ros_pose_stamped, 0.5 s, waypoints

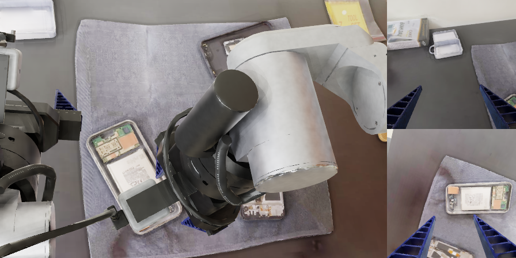R 282 43 93, -7 16 -99, 92 38 0, 68. L 441 234 97, 81 -9 -58, -12 -99 -1, 103. Camera 157 194 705, 32 -29 -90, -15 -96 25
right_pose: {position: {x: 0.2817, y: 0.0430, z: 0.0925}, orientation: {x: -0.555, y: -0.828, z: -0.047, w: 0.072}}
right_gripper: {position: 0.0682}
left_pose: {position: {x: 0.4408, y: 0.2343, z: 0.0973}, orientation: {x: 0.887, y: -0.058, z: 0.458, w: 0.022}}
left_gripper: {position: 0.1034}

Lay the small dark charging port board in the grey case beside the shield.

finished: true
